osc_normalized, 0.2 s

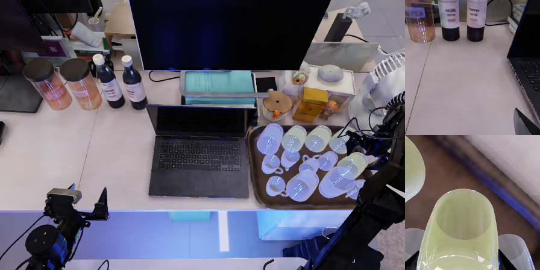R 360 -551 74, -2 1 -100, -74 -67 1, 58. L 245 263 128, 96 -14 -23, -13 -99 6, 87. Camera -4 -29 847, 51 -3 -86, -1 -100 2

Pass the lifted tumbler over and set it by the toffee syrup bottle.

[0.004, 0.000, 0.032, 0.010, 0.004, -0.005, 0.61, 0.006, -0.071, 0.008, 0.021, 0.003, -0.076, -1.00]
